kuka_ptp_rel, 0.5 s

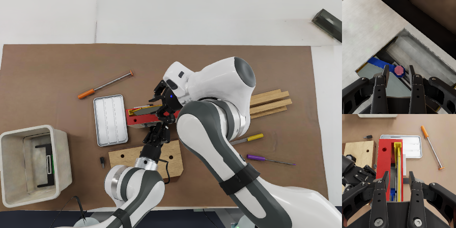R joints 31 18 -2 -91 41 120 -86, 560 61 268, -8 60 -79, 99 15 2, 39. L joints -9 4 -35 -136 141 148 -22, 510 34 139, 87 -31 -39, -8 70 -71, 38. Camera 451 16 885, 13 -3 -99, -1 -100 3

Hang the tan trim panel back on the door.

R: PTP_REL {A1 -2.14, A2 -9.51, A3 -1.39, A4 -4.23, A5 -1.43, A6 -6.21, A7 0.74}
R: GRIP(39.7)
L: PTP_REL {A1 -2.47, A2 -7.17, A3 -2.63, A4 -5.78, A5 -6.42, A6 -0.07, A7 0.11}
L: GRIP(80.3)
